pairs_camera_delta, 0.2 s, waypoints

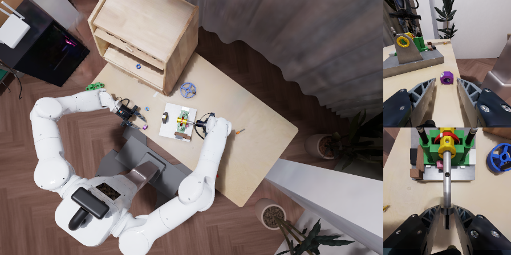R 85 -7 1183, -17 1 98, 22 -97 5, 26. L -303 -17 1256, 74 58 34, -61 79 -3, 45. Camera 1280, 0 -5 -100

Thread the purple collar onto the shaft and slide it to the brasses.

R: position x=+0 y=+0 z=+0 rotation rx=+0.0 ry=+0.0 rz=+0.0 grip=-26 | L: position x=+7 y=+3 z=+4 rotation rx=-0.9 ry=+1.5 rz=-0.1 grip=+1
